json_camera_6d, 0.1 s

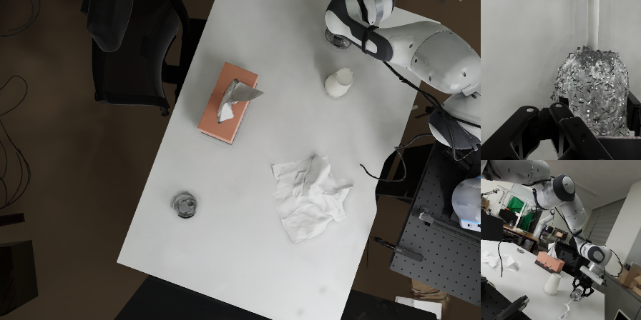R 349 -427 1248, 10 25 96, -41 89 -20, 49. Camera 1269, 0 -5 -100
{"arm": {"position": [0.349, -0.427, 1.248], "rotation": [0.907, 0.377, -0.190, -0.411, 0.890, -0.195], "gripper": 0.049}}

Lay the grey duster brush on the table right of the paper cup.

{"arm": {"position": [0.348, -0.430, 1.268], "rotation": [0.918, 0.345, -0.195, -0.380, 0.906, -0.185], "gripper": 0.009}}
